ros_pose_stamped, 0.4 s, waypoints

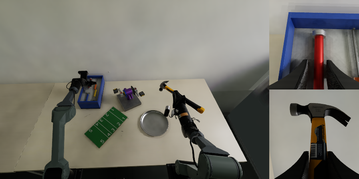R 359 -308 282, 100 8 1, -1 0 100, 25. L 658 297 76, 65 -1 -76, -2 -100 0, 25. Camera -111 -55 895, 64 -2 -77, -4 -100 0
right_pose: {position: {x: 0.3586, y: -0.3082, z: 0.2819}, orientation: {x: 0.478, y: 0.517, z: 0.520, w: 0.483}}
right_gripper: {position: 0.0255}
left_pose: {position: {x: 0.6583, y: 0.2973, z: 0.0760}, orientation: {x: 0.939, y: -0.009, z: 0.344, w: 0.004}}
left_gripper: {position: 0.0249}

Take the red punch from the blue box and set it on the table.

right_pose: {position: {x: 0.3586, y: -0.3082, z: 0.2819}, orientation: {x: 0.479, y: 0.516, z: 0.521, w: 0.483}}
right_gripper: {position: 0.0000}
left_pose: {position: {x: 0.6574, y: 0.2963, z: 0.0752}, orientation: {x: 0.939, y: -0.013, z: 0.344, w: 0.005}}
left_gripper: {position: 0.0000}
